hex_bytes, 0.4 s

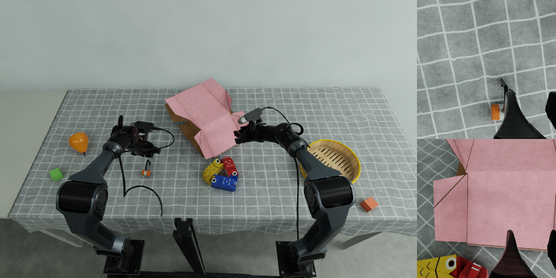R 103 783 575, -54 62 57, 79 14 60, 31. L -266 838 510, 6 97 22, 98 -2 -20, 31. Camera 939, -2 82 57, 100 2 0

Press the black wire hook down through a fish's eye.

98190491C6F88FD9B6B018038037FE7F38047FBAD9
